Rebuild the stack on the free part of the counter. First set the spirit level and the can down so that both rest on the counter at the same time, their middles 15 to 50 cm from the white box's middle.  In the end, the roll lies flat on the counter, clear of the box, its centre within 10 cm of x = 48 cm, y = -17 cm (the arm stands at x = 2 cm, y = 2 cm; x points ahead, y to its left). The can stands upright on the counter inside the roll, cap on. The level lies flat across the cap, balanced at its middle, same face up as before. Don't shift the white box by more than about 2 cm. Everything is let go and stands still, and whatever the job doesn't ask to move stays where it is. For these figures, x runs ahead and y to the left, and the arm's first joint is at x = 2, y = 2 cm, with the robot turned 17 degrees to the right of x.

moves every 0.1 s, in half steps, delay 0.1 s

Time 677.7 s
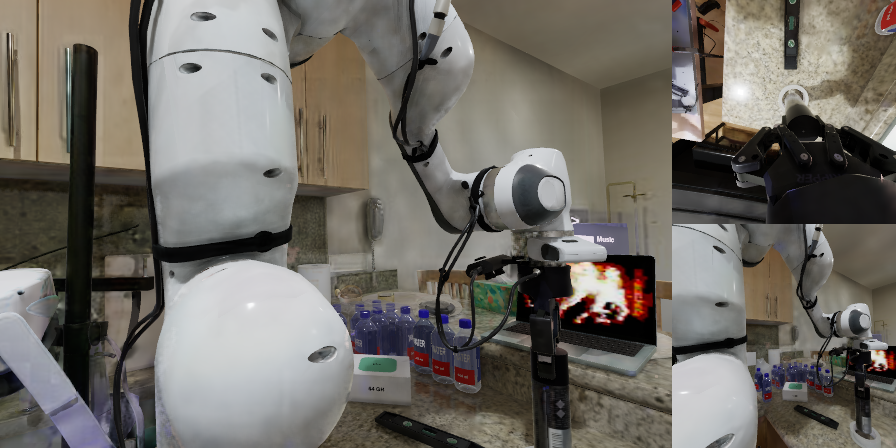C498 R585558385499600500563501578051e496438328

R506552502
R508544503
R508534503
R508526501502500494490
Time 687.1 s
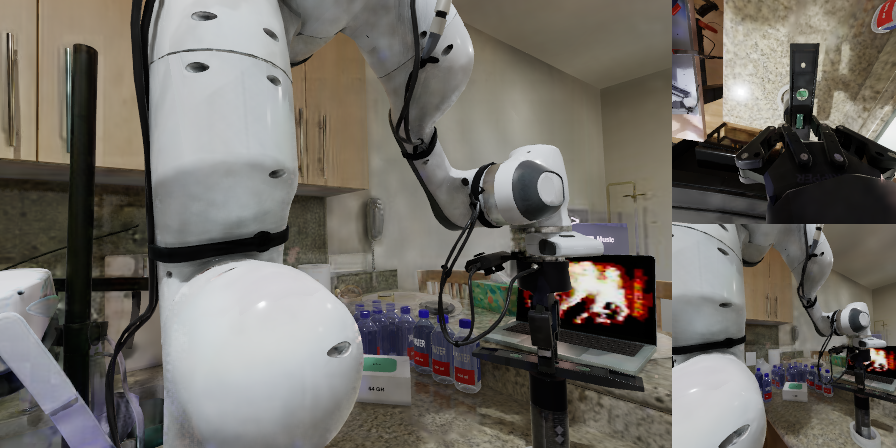C498 R586556386500600499564501577039e495438327

R492494499
R491494501
R492494504
R494496504
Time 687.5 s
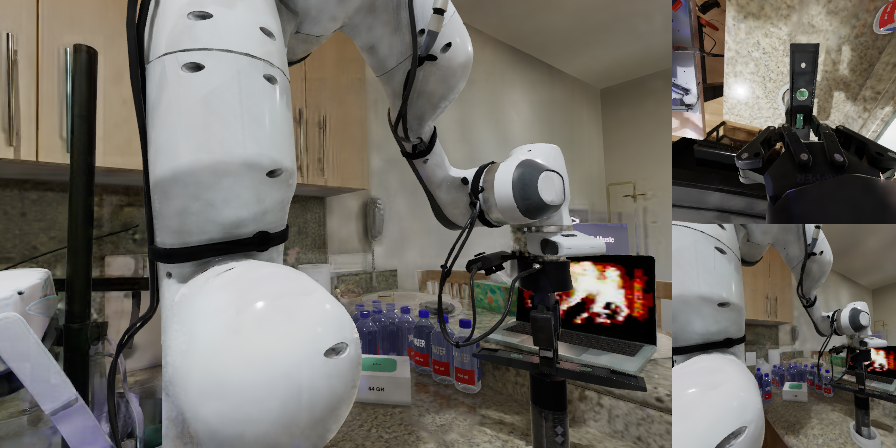C498 R586555385500600499563501577039e495437327

R497498503
hold
hold
hold
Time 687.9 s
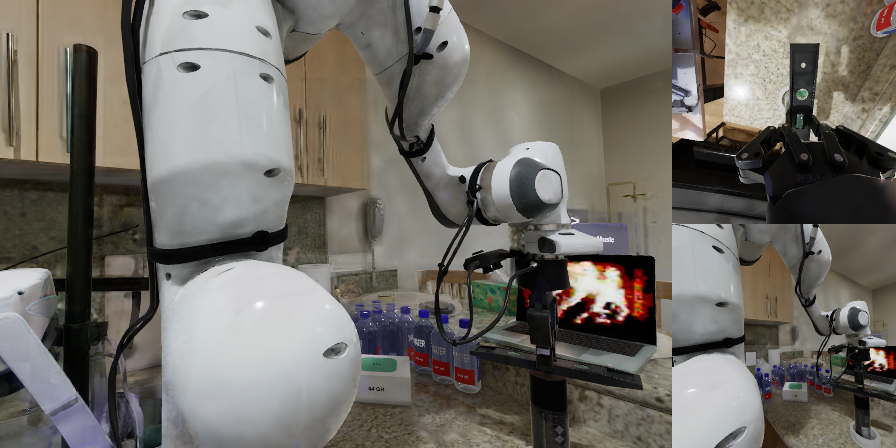C498 R585555385500600500563500577039e494437327

R504506501
R506510500
R506512500
R506514500
R506514502
R507512505
R507510505
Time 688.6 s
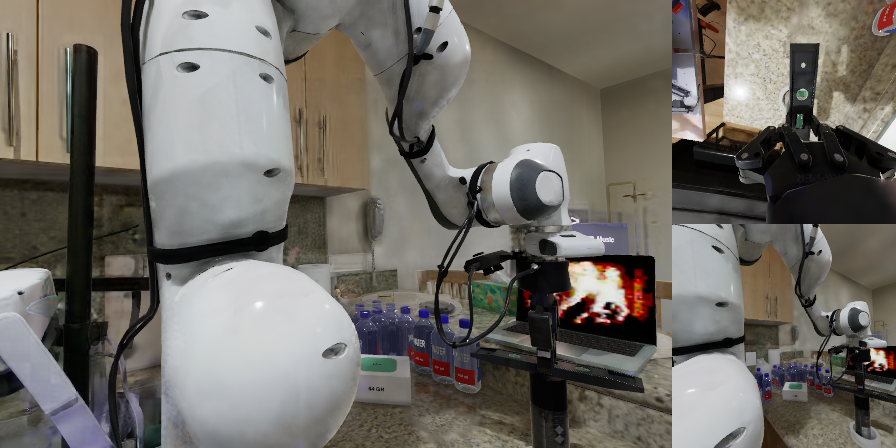C498 R585555385500600500564500577039e494437327

R507510505
R507510505500500500527
R507510505500500500527
R507510505500500500527
